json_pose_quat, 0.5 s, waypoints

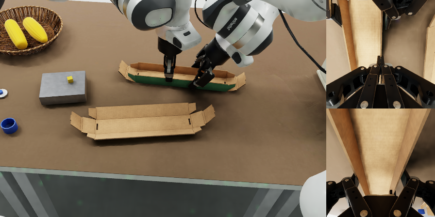R 515 -116 15, 3 50 -87, -100 6 0, 73. L 492 -44 34, -2 -1 -100, -100 5 2, 3. Camera -246 -17 721, 66 -1 -75, 3 -100 4
{"right": {"position": [0.515, -0.116, 0.015], "rotation": [0.187, -0.662, 0.703, 0.178], "gripper": 0.073}, "left": {"position": [0.492, -0.044, 0.034], "rotation": [0.011, 0.688, -0.725, -0.002], "gripper": 0.003}}

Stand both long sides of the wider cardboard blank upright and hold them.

{"right": {"position": [0.518, -0.115, 0.016], "rotation": [0.188, -0.662, 0.704, 0.176]}, "left": {"position": [0.494, -0.044, 0.038], "rotation": [0.010, 0.688, -0.726, -0.002], "gripper": 0.018}}
